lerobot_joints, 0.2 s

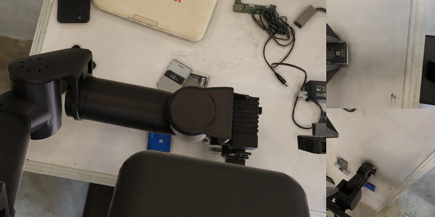R joints -65 -92 84 -122 83 -48 -28, 270 -239 124, 0 77 -64, -50 56 66, 75. L joints -48 13 -88 -106 -43 7 -94, 247 -88 15, 0 0 -100, -10 99 0, 34. Camera 126 47 853, 20 0 -98, 18 -98 3
{"right_j1.pos": -65.1, "right_j2.pos": -91.7, "right_j3.pos": 83.6, "right_j4.pos": -122.2, "right_j5.pos": 83.3, "right_j6.pos": -48.2, "right_j7.pos": -27.7, "right_grip.pos": 70, "left_j1.pos": -48.4, "left_j2.pos": 12.7, "left_j3.pos": -88.0, "left_j4.pos": -106.5, "left_j5.pos": -43.2, "left_j6.pos": 6.7, "left_j7.pos": -93.5, "left_grip.pos": 32}

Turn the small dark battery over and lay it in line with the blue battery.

{"right_j1.pos": -65.1, "right_j2.pos": -91.7, "right_j3.pos": 83.6, "right_j4.pos": -122.2, "right_j5.pos": 83.3, "right_j6.pos": -48.2, "right_j7.pos": -27.7, "right_grip.pos": 71, "left_j1.pos": -48.8, "left_j2.pos": 12.8, "left_j3.pos": -87.8, "left_j4.pos": -107.0, "left_j5.pos": -42.9, "left_j6.pos": 6.9, "left_j7.pos": -93.9, "left_grip.pos": 69}
